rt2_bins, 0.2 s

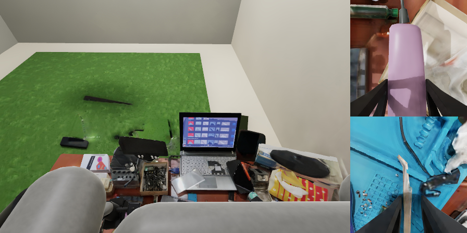R 229 -313 18, 8 3 -100, 46 -89 2, 23. L 259 255 69, 1 -36 -93, -100 -1 -1, 44. Base. Camera 64 60 864, 70 0 -72, 0 -100 0

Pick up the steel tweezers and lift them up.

0 129 127 129 126 127 128 255 128 127 128 127 128 128 91 128 128 128
